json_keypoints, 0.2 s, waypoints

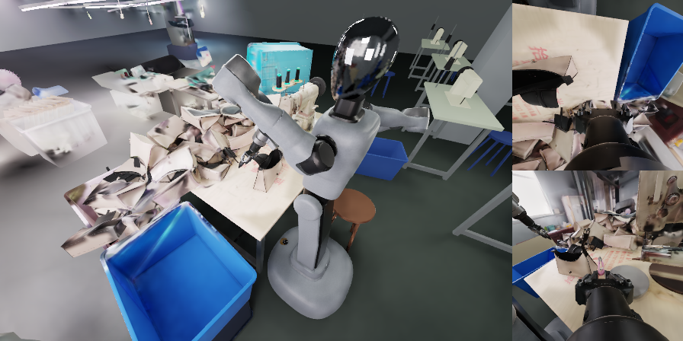R 272 -353 169, 71 55 -44, 50 -83 -23, 19. L 380 148 235, 40 23 -89, -4 97 24, 59. Camera -168 753 928, 45 -59 -67, -79 -61 1
{"right": {"points": [186.5, -419.2, 221.6, 261.9, -337.0, 173.3, 281.7, -369.7, 164.4]}, "left": {"points": [332.5, 120.0, 341.3, 378.7, 186.2, 244.3, 382.2, 109.8, 225.7]}}

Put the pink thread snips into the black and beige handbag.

{"right": {"points": [194.3, -371.9, 219.0, 258.6, -282.8, 169.6, 271.6, -297.2, 164.7]}, "left": {"points": [342.4, 152.3, 335.7, 393.3, 231.3, 251.0, 396.5, 157.0, 221.4]}}
